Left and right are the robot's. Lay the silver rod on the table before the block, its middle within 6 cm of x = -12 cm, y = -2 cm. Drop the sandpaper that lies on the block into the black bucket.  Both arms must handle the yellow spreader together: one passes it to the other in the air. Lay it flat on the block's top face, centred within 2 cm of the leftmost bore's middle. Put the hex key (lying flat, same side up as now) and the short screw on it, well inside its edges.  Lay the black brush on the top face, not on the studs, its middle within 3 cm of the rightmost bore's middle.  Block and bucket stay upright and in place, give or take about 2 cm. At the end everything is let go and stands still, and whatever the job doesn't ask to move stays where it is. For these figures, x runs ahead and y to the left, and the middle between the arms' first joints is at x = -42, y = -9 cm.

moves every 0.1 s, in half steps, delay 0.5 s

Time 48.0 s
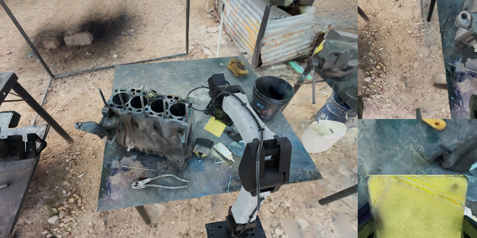C550 R545656378518590539585505448076 L386624325500578562600495505098

R419508399481412480500 L669564450503566441482
R405506415480412486500 L649554451488564441479
R392498425481410492500 L633538451476560441487
R375488439482410498500 L599518473454550439487
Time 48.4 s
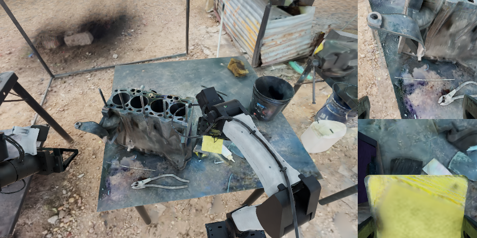C550 R533648354512590543599495485076 L413631324538558572592470476081

R364488449480410499500 L577514490432544444493
R365498457475414497500 L554514511417538450500
R368504460475416497500 L541508521409536453500
R383506467478426499500 L530496528414532459500
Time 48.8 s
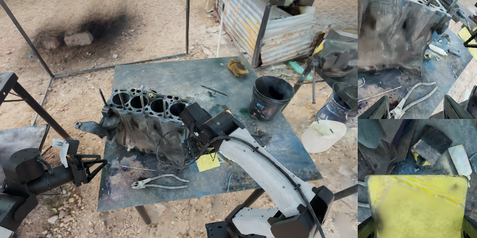C550 R520647337501593538594486532076 L440638321575533558566451443048

R395506467480434501500 L520482534423530461500
R420504472484448502500 L523486525433528468500
R434504474486458504500 L529492519442528475500
R459504479490472503500 L535496504456524483500
